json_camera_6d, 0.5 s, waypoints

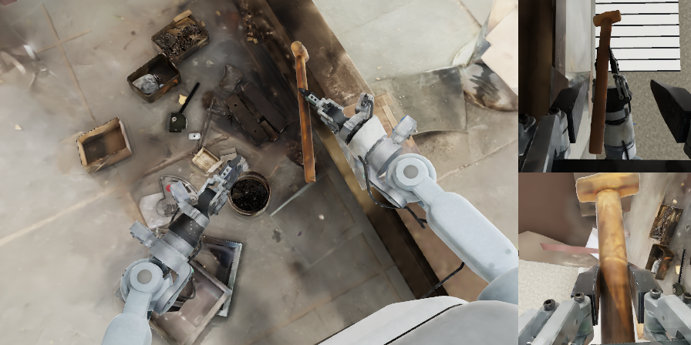R 99 -175 974, -68 -63 38, 30 24 92, 23. L -43 -17 904, 58 -77 27, 0 -33 -95, 55. Camera 1206, 0 -32 -95
{"right": {"position": [0.099, -0.175, 0.974], "rotation": [0.670, -0.742, -0.027, 0.302, 0.240, 0.923], "gripper": 0.023}, "left": {"position": [-0.043, -0.017, 0.904], "rotation": [-0.816, -0.546, 0.189, -0.001, -0.327, -0.945], "gripper": 0.055}}

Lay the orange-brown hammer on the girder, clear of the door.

{"right": {"position": [0.115, -0.283, 1.035], "rotation": [0.334, -0.864, -0.377, 0.721, -0.024, 0.693], "gripper": 0.000}, "left": {"position": [-0.052, -0.009, 0.900], "rotation": [-0.815, -0.546, 0.192, 0.001, -0.333, -0.943], "gripper": 0.056}}
